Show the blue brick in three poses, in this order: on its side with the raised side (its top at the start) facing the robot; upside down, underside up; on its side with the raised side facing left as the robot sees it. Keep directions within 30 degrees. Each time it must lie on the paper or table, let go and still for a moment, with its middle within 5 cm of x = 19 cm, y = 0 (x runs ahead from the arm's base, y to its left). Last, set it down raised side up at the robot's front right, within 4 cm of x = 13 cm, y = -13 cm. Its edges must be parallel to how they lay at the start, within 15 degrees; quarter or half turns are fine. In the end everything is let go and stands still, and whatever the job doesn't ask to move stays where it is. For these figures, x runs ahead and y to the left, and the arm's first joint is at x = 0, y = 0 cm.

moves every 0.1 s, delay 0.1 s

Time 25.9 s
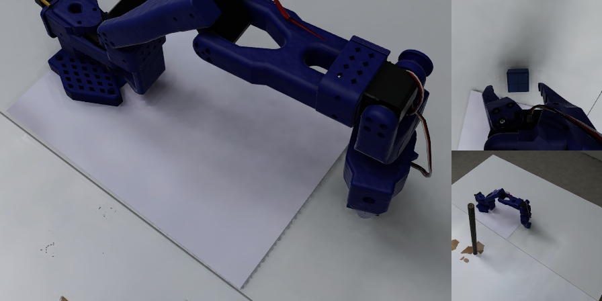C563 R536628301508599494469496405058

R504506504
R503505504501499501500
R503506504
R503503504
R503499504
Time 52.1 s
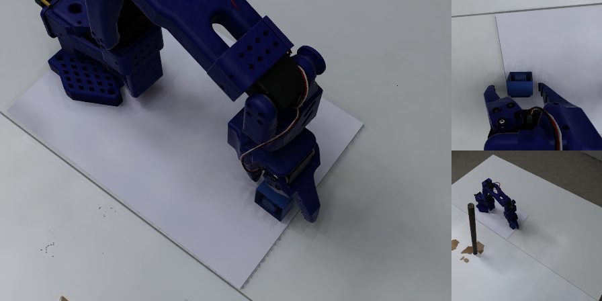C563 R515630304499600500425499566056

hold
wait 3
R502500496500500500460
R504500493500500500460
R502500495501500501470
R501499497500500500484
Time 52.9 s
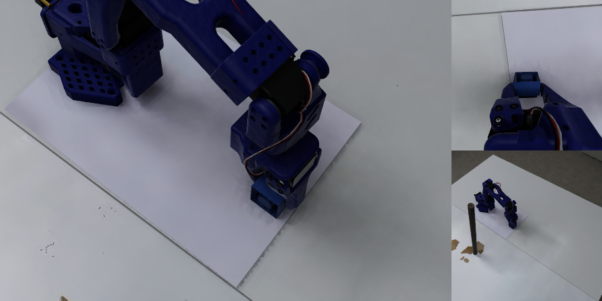C563 R516630303499600500424500565030

R500493498500501500484
R499486498500501500484
R498484497497508496490
R497483495493516492490
R497490496496511495490
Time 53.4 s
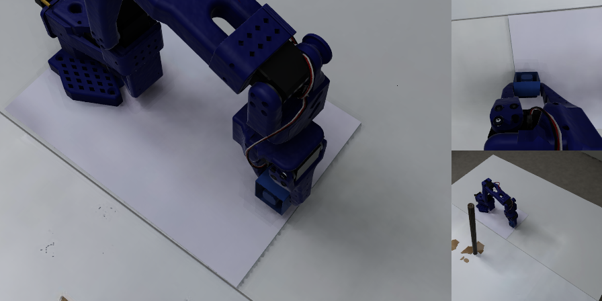C563 R516624302504600495430507571030

R498499498500503500490
R498501498
R498500498
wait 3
R497500496498509497490
R494500493495516493490
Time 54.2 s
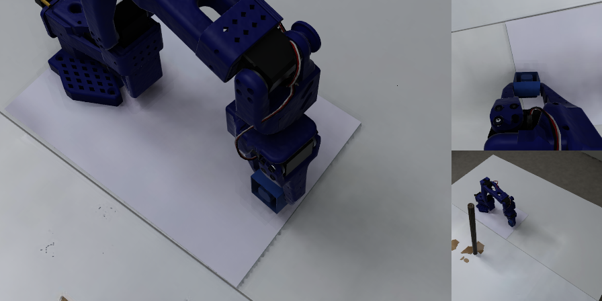C563 R515624301506600493435509576030

R493500492495517492490
R493500493496517493490
R493500493495517492490
R492500492495516492490
R491500492496516493490
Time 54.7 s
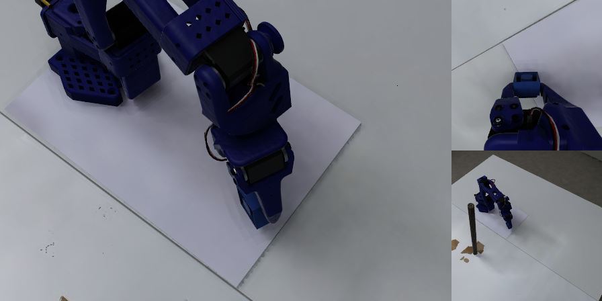C563 R511623297516597480464525590030

R491500492496517492490
R491500492496517492490
R490500493496516492490
R490500492496516492490
R489500493496517492490
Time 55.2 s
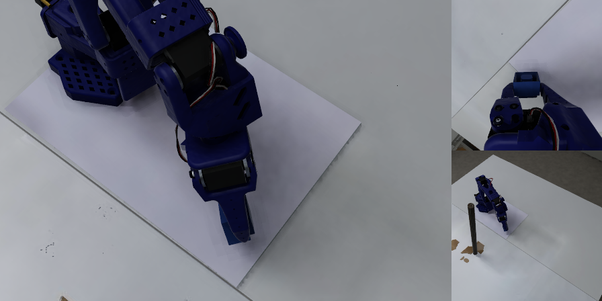C563 R507623293522592467496535594030

R489500493496517491490
R489500493496516492490
R489499493496515492490
R489500494496516491490
R489500494495516490490
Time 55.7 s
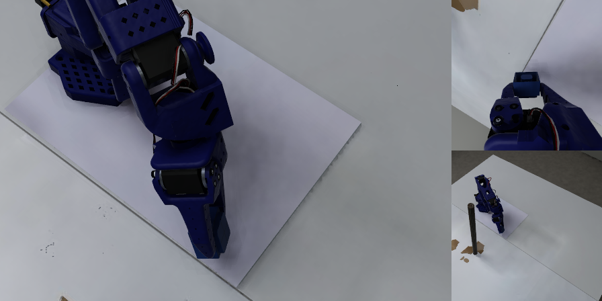C563 R501623289524585453529540587030

R488500494495515491490
R488500494496515491490
R489499495495516490490
R488499495495515490490
R488500495495515490490
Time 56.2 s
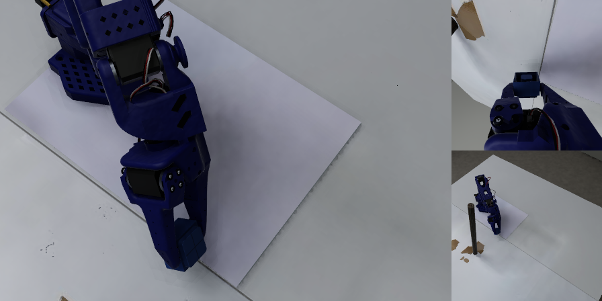C563 R495623286523576439559539571030

R489500496495515489490
R488500497495514489490
R489500497494514489490
R489499497494513489490
R489499497494513489490
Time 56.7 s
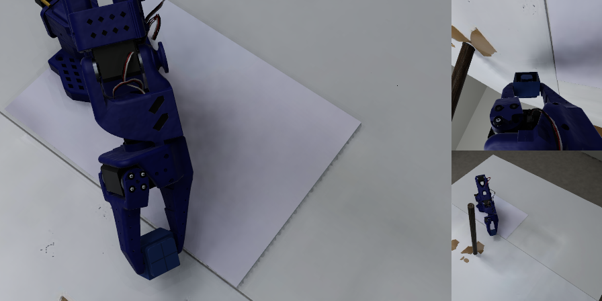C563 R489623284520564426582531549030

R490500497494513488490
R491500498493512487490
R492501499493511487490
R493504500494510487490
R494506500494510486490
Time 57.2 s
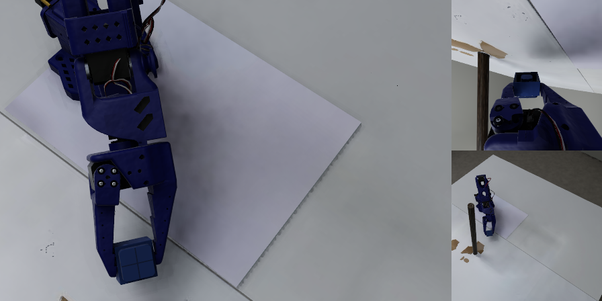C563 R485622282516547413595515526030

R495509500495508488490
R497510501496505491490
R498509501497504492490
R498506500498503494490
R498505500499502497490
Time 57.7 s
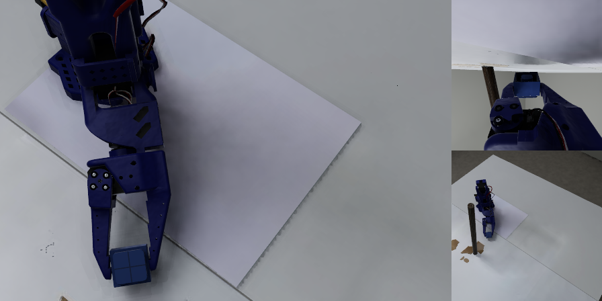C563 R484627283515540409599500517030

R499506500
R500506499
R500502497
R499501498
hold
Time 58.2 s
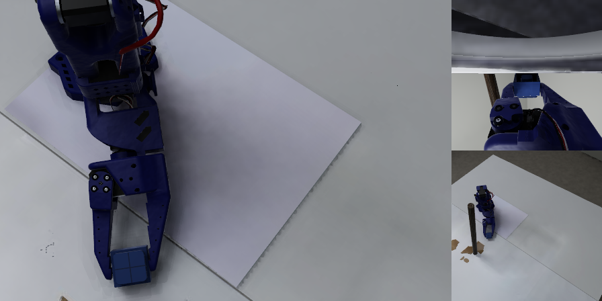C563 R484629284515539409599500516030

hold
hold
R504501500500498499527
R508500501500496499527
R506496501507497501520
R504492501514498502505
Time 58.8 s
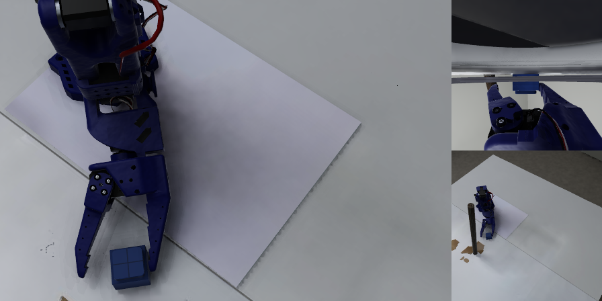C563 R484628282515542410599499516055

R504492502515498502500
R504496503517498503500
R504497502517498502500
R505495500514499502500
R505498501515498502500
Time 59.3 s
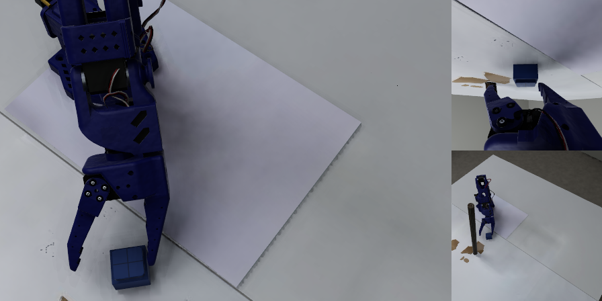C563 R484628285511571430599499515055

R505498501515499502500
R505499502516498503500
R504500503517498503500
R505499502516498503500
R505499502516498503500
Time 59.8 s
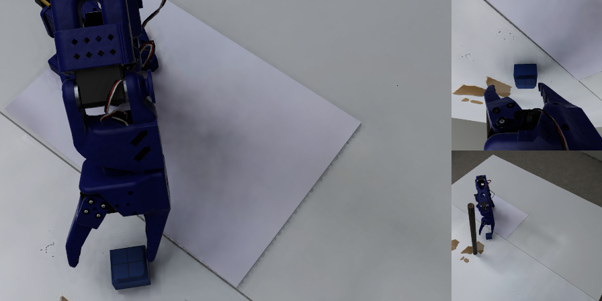C563 R483627286507589455599499513055

R505500502516498503500
R505502502516498503500
R505503502517498503500
R506504502517498503500
R505505501514498503500
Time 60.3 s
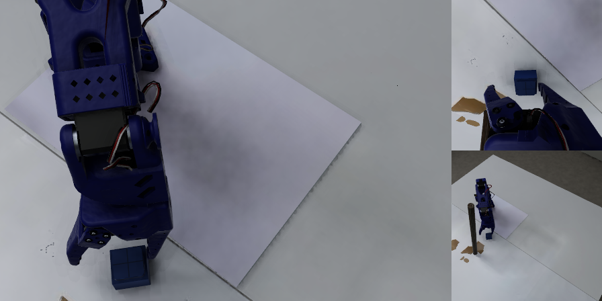C563 R483629287502599486599500512055

R505506501513498503500
R505504501510499502500
R505501501504498501500
R505499501
R505499501
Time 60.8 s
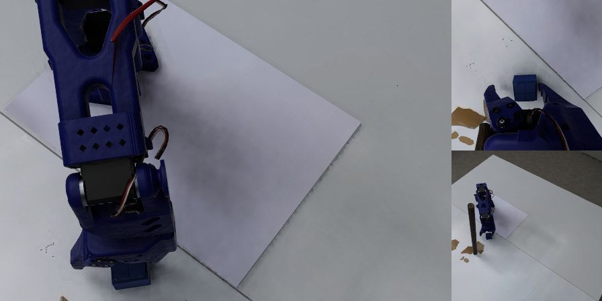C563 R483631287499600500599501510055

R505500501
R505499501
R505500501
R505500501
R505499501
R505499501
R505499501
R505500502
R505499501
R505499501
R501500498500497500460
R497501495500497500460
R498501497501497500470
R500499499500498500484
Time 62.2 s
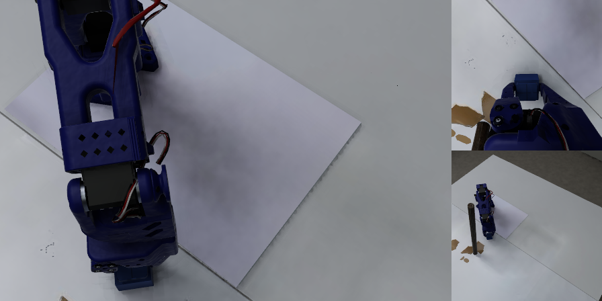C563 R484631286499600500599501514030

R500493500500499500484
R500486500500500500484
R499483501500508500490
R498482502499515500490
R499490501499510500490
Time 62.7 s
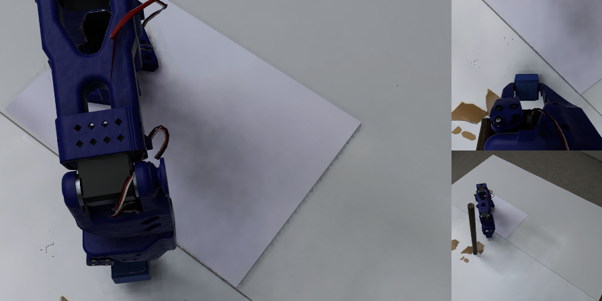C563 R483626287499600502600501504030

R500496499
R500498500
hold
hold
R497499505499507500490
R494499511499514500490
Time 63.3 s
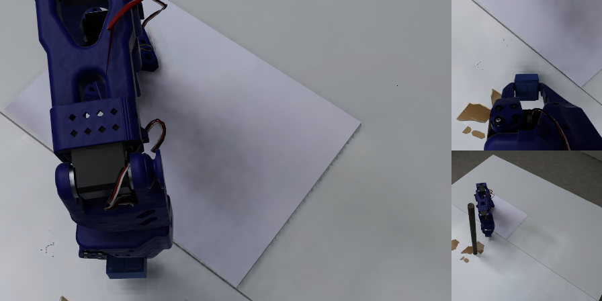C563 R483624287500600499600500497030

R492502514501516500490
R493504513500516500490
R496507509500511500490
R498510505500505500490
R499510504500503500490
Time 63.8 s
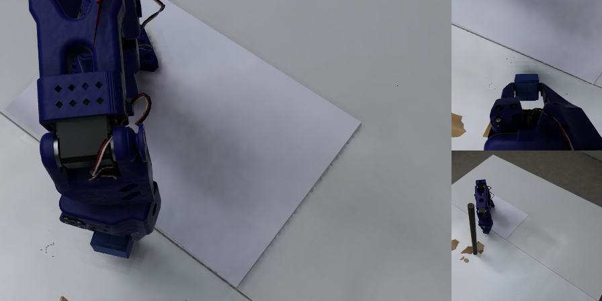C563 R480627292499600500597501475030

R498508503500503500490
R499506502
R499506502
R500507501
R500508501
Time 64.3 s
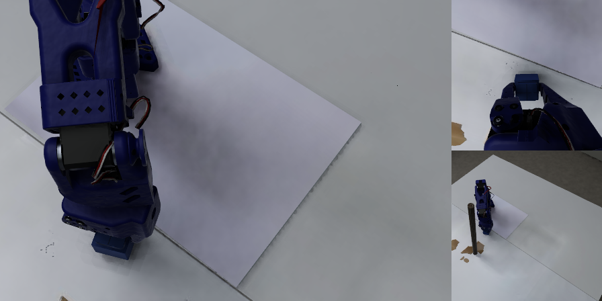C563 R480629293500600498596500473030

R499506501
R500503502
R500502502
hold
hold
